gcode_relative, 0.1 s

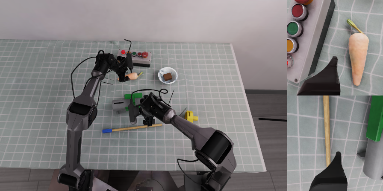R 295 -8 102, 21 5 -98, 97 15 21, 72. L 542 104 83, 28 -34 -90, -96 -18 -23, 80. Camera 7 4 917, 42 0 -91, 2 -100 0

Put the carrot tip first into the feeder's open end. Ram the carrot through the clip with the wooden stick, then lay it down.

T1 G91 G1 X-10.5 Y8.9 Z-5.2 A-0.5 B1.3 C0.0 S73.2
T2 G91 G1 X0.0 Y0.0 Z0.0 A0.0 B0.0 C0.0 S81.0
